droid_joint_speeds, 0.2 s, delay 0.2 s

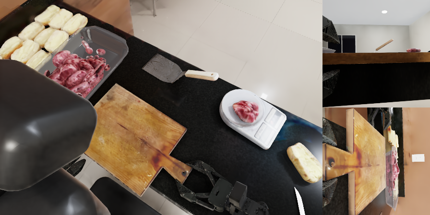R joints -13 -67 63 -88 -42 -41 49, 259 -156 14, 2 97 -25, 100 -2 -1, 63. L joints 66 21 -24 -109 -86 23 55, 118 147 17, 98 -19 0, 0 0 -100, 51. Camera 82 -196 763, 40 26 -88, 55 -84 0

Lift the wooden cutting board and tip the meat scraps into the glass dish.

[-0.04, 0.18, -0.23, 0.15, -0.03, 0.19, 0.22, 0.77, -0.03, 0.05, -0.05, -0.01, 0.03, 0.04, -0.01, 0.44]
